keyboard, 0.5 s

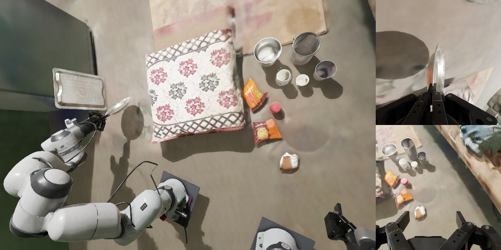R 216 627 -221, 16 89 43, 95 -2 -30, 88. L -867 920 61, 34 78 52, -20 -48 85, 2. Camera 961, -36 93 0, 93 36 0

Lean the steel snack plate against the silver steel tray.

L> a29 r9 s2 k5 q14 l14 x2
